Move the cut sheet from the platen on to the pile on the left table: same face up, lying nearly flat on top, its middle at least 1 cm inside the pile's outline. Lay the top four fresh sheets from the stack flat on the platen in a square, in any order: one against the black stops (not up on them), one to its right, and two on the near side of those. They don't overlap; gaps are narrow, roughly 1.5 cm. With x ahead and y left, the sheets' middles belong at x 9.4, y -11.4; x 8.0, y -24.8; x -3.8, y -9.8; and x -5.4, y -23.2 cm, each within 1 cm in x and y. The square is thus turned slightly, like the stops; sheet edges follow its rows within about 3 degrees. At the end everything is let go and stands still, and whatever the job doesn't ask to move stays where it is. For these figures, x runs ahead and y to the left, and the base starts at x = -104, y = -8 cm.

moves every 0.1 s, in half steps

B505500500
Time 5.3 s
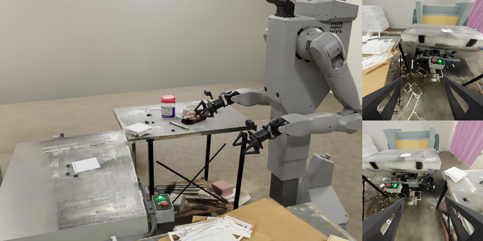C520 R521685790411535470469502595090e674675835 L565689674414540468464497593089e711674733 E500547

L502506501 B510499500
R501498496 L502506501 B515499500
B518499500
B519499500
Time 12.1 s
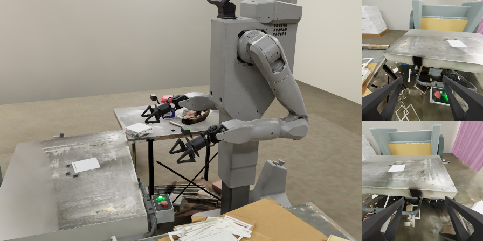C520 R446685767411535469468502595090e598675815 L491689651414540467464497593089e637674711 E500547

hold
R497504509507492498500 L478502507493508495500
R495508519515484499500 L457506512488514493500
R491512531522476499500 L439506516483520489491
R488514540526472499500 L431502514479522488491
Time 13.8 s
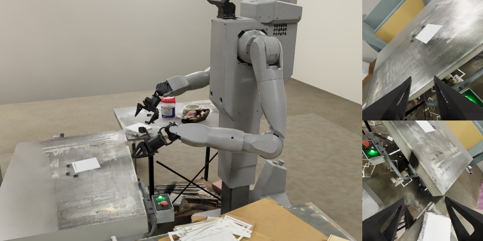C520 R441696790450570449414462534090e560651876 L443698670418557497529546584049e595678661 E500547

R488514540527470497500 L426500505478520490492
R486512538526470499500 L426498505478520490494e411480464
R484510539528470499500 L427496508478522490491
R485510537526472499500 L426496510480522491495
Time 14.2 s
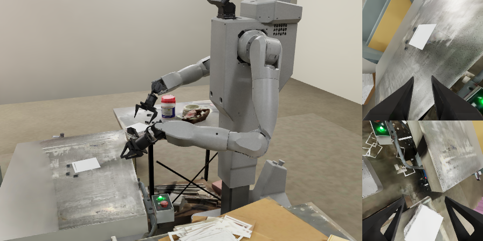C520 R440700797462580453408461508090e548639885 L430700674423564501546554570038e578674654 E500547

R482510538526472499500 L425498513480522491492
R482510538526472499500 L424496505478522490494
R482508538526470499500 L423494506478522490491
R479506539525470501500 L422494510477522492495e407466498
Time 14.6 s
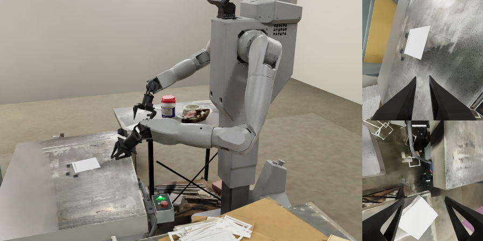C520 R439703803474588461408464481090e537629889 L418703676430571503561559553027e561667649 E500547

R479506539525472501500 L421494512479522493492e408466507
R479506539525472501500 L423496525482522491494
R480504537525472501500 L424496528483524489492
R478502537525472501500 L423494519480522491495
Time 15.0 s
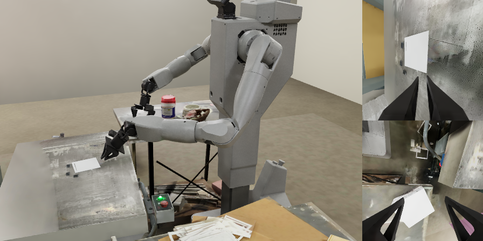C520 R438706811482595473415472457090e528623891 L404705681437577504574559533017e544660651 E500547

R476502536525472501500 L422492517480522491492
R477504534523472500500 L423492519480522491494
R477504534523472500500 L424494524482522491495
R478502532523474500500 L429494526482522491500
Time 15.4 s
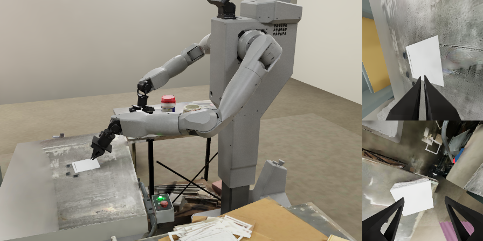C520 R436709817488598485424481438090e523621890 L392706683442582502581557515007e529652656 E500547

R482498519515486501500 L453492519489514494500
R483500517513486500500 L460490516491510495495
R489506524515480499500 L460496516491512495495
R488504521513482498500 L471506504489508494500
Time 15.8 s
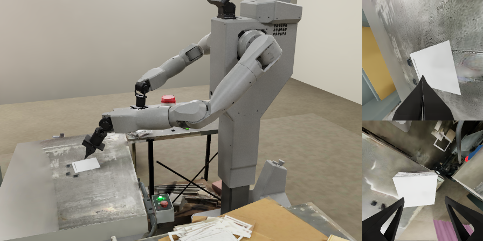C520 R434710823490599497435491425090e520622888 L383707685447585501585553502000e518645664 E500547

R487502519513484498500 L483496507494504498500
R487504519515484499500 L493492508
R488504515513486500500 L498496506
R492504510508488501500
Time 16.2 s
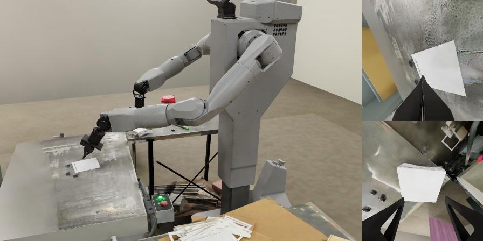C520 R432711827491599505443499418090e519622887 L381707686447585500585553500000e515643666 E500547

R493504512509490499500
R495504515509490499500
R492504512509490499500
R493504508506492500500
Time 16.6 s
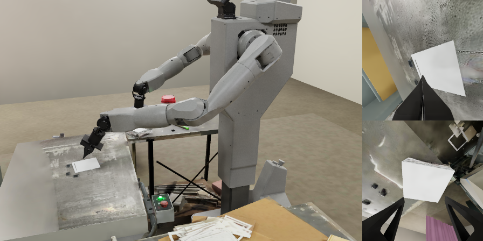C520 R432712830491599511449505414090e518623886 L381707686447585500585553500000e515643666 E500547

R495502502
hold
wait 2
L487516495501500509500
L474532491502500518500
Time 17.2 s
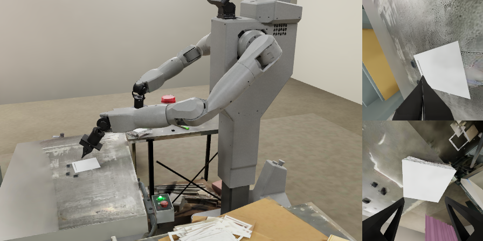C520 R431712830491599512450506414090e518623886 L378706686443582501582557499000e515643667 E500547

L474544491501500520500
L484548492501500515500
L494546498500500506500
L501540503
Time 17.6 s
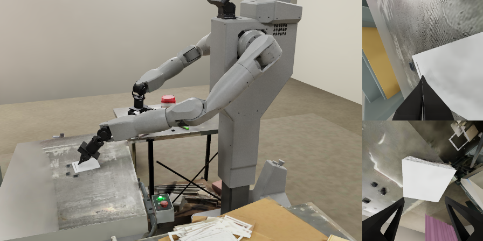C520 R431712830491599512450506414090e518623886 L375715684436577501577564499000e515644672 E500547

L500532506
L501532504
L527532508
L554536511
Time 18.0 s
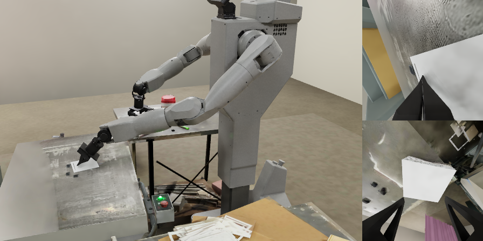C520 R431712830491599512450506414090e518623886 L374716687433574501574567498000e515645673 E500547

L577538515
L584532503500498494500
L590532498501498492500
L591530501501498492500
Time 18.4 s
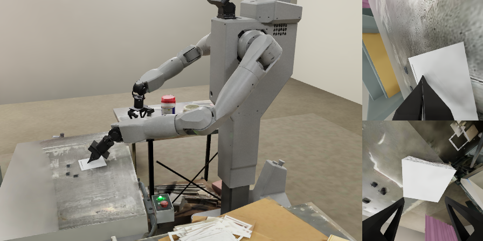C520 R431712830491599512450506414090e518623886 L386715691432574502574568499000e527653663 E500547

L592530497500498494500
L592530493498500493500
L588532479499500491500
L586530467499498491500
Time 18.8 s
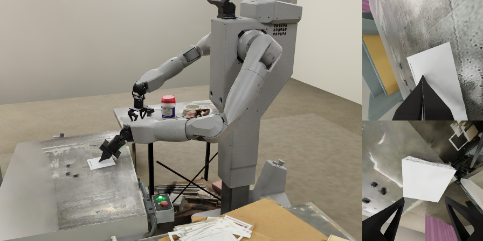C520 R431712830491599512450506414090e518623886 L398714692432573503573568498000e537658655 E500547

L587530459499496491500
L588530457499496491500
R491504484 L588530457499498491500
R482508466500504500500 L587530459501498492500
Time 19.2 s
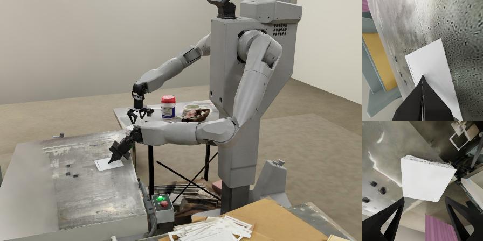C520 R430713829491599513450507414090e517625885 L412714687432573503573568498000e550659645 E500547

R479512457498506499500 L587528459501496492500
R481514457497506501500 L587528459499496491500
R488518479 L584528462499498491500
R498520493 L579528464499498491500
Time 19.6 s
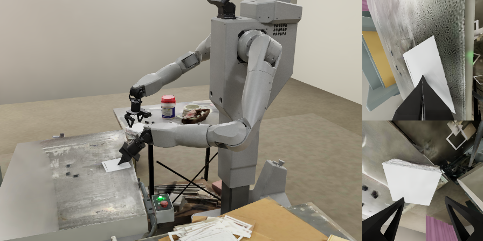C520 R427716823491599512448506415090e516633879 L423713682432573503573568498000e559660637 E500547

R507522505 L554502473499496491500
R507520509 L532482482499496491500
R506514508 L514480490500498494500
R504508506 L497472497502498494500
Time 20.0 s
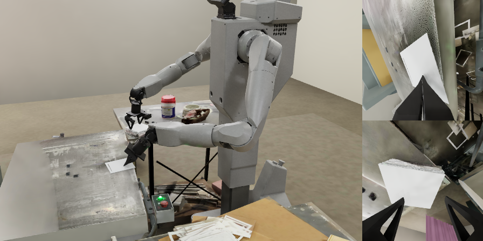C520 R427718824491599512447505415090e516634879 L431713679436577502577564498000e564658633 E500547

R503504503 L489470500501498492500
R504504501 L484464503500500494500
R504504501 L485468501
R504504501 L490478503501498496500e488500504
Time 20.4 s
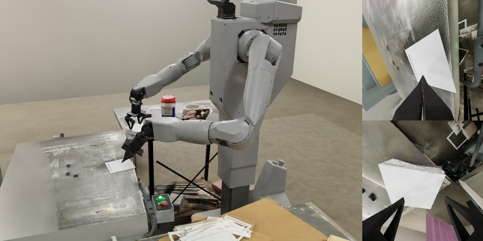C520 R428719824491599512447505415090e516634879 L429707677440580501580560498000e560655632 E500547

L494484504
L490490509500500494500
L490496509500500489500
L485494512500500489500
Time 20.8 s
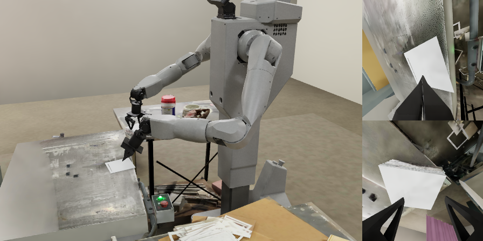C520 R428719824491599512447506415090e516634879 L429706680446584501584554498000e557655633 E500547

L481486506
L489490502
L498500499
L503504497
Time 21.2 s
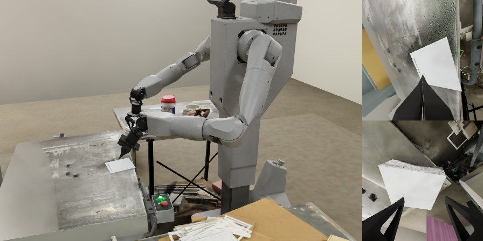C520 R428719824491599512447506415090e516634879 L426704680446584501584554498000e554654634 E500547

L503504499
L503504499
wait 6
R500500500500500500460
R500500500500500500460
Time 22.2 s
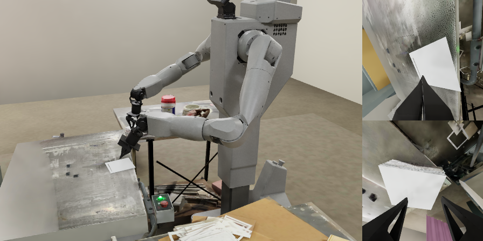C520 R428719824491599512447506415064e516634879 L426704680446584501584554498000e554654634 E500547

R500500500500500500460
R500500500500500500460
R500500500500500500470
R500500500500500500487
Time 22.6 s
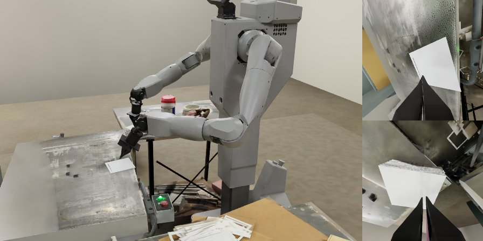C520 R428719824491599512447506415005e516634879 L426704680446584501584554498000e554654634 E500547

hold
hold
hold
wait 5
R500496500500500500512
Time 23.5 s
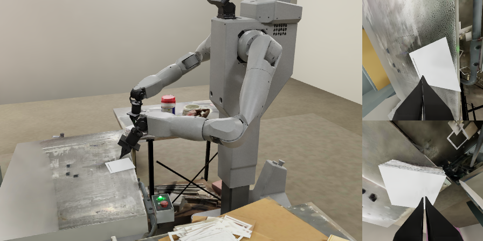C520 R428719824491599512447506415006e516634879 L426704680446584501584554498000e554654634 E500547

R498490499500500500512
R498484499500500500526
R496480499500500500521
R495482496500498500531
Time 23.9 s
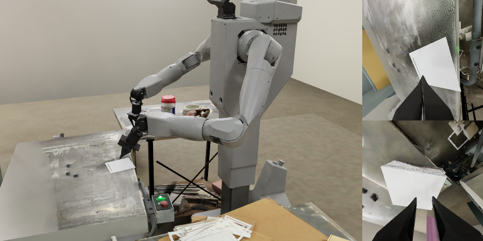C520 R429719824492599513447507415039e516634879 L426704680446584501584554498000e554654634 E500547

R496482494500498500522
R495486496500498500531
R493486495497496501522
R495490496497496501524
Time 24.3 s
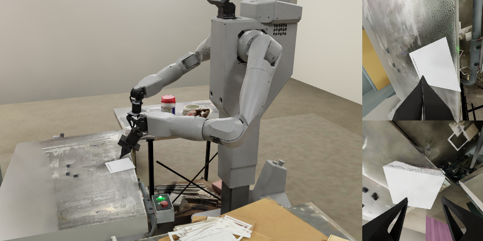C520 R429718823492599513448507415078e516634879 L426704680446584501584554498000e554654634 E500547

R496492499500496500515
R499502502500498500509
R499506502
R499506502
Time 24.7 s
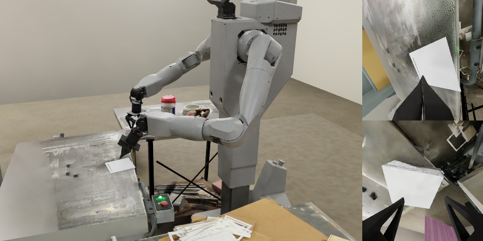C520 R429717823491599512449506414090e516633879 L426704680446584501584554498000e554654634 E500547

R501506503
R502510505
R504512508
R504510508
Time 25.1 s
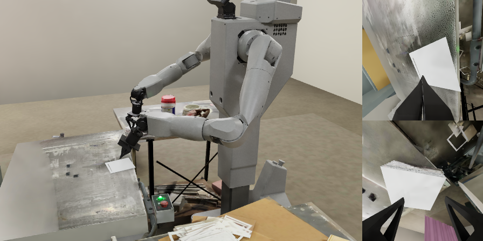C520 R429719823491599512449505414090e517633880 L426704680446584501584554498000e554654634 E500547

R501504504
hold
hold
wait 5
R500500500500500500460
